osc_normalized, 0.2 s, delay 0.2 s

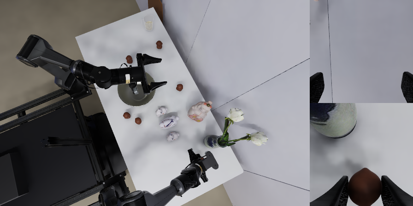R 455 -345 73, 47 1 -88, 2 -100 0, 36. L 408 65 375, 95 -20 -23, 21 98 1, 87. Camera 279 -163 953, 10 21 -97, 91 -41 0

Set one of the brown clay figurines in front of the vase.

[0.000, 0.002, -0.020, -0.004, -0.005, 0.003, 1.00, 0.000, 0.000, 0.000, 0.000, 0.000, 0.000, -0.77]
